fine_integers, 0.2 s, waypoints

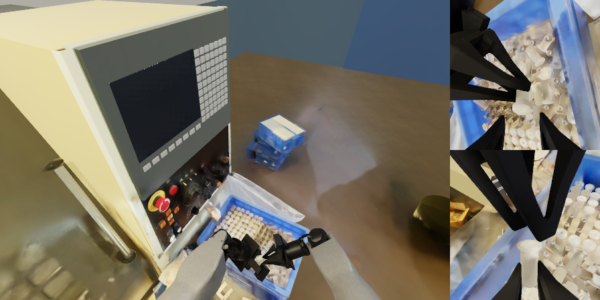R 517 -71 196, -9 87 -49, 100 6 -7, 14. L 517 -34 227, 17 -55 -82, -57 62 -54, 32. Base. Camera 155 61 1049, 76 1 -65, -1 -100 -3
51744,-7081,19586,-15371,-15673,-8228,1401,51657,-3445,22673,9835,-28090,9400,3170,0,0,0

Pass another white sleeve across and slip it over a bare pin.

51793,-7287,19578,-15395,-15687,-8221,831,51671,-3458,22685,9838,-28088,9416,3228,-5,0,2
